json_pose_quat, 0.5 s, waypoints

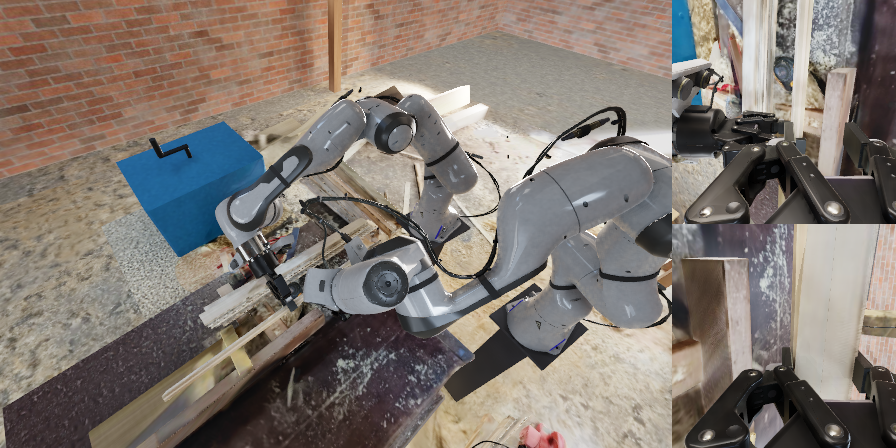R 653 -132 183, -13 84 -52, -8 51 85, 54. L 586 -77 276, 9 -50 -86, -16 84 -51, 49. Camera 736 248 967, -34 -56 -76, -86 51 0
{"right": {"position": [0.653, -0.132, 0.183], "rotation": [0.038, 0.070, -0.869, -0.488], "gripper": 0.054}, "left": {"position": [0.586, -0.077, 0.276], "rotation": [0.024, -0.091, 0.960, -0.265], "gripper": 0.049}}

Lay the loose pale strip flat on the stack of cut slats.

{"right": {"position": [0.606, -0.200, 0.173], "rotation": [-0.001, 0.089, -0.949, -0.302], "gripper": 0.014}, "left": {"position": [0.545, -0.026, 0.304], "rotation": [0.021, -0.083, 0.963, -0.257]}}
